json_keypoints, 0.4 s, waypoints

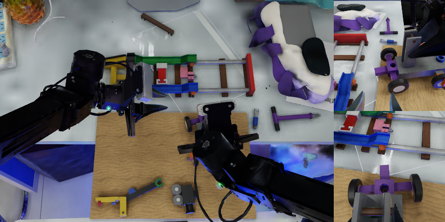R 265 -116 91, 77 10 -63, 14 -99 1, 22. L 316 -11 120, 3 -94 -34, -100 -2 -3, 23. Camera -5 -2 855, 37 -2 -93, -4 -100 1
{"right": {"points": [172.7, -128.5, 166.0, 262.6, -95.5, 90.8, 268.4, -137.0, 91.1]}, "left": {"points": [312.0, 101.3, 160.8, 294.1, -11.9, 119.1, 337.1, -10.9, 120.4]}}

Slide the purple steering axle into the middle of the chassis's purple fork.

{"right": {"points": [172.8, -128.6, 160.1, 264.2, -106.3, 84.9, 266.8, -126.1, 85.0]}, "left": {"points": [312.7, 101.5, 161.1, 294.3, -11.6, 119.4, 337.3, -10.9, 120.7]}}
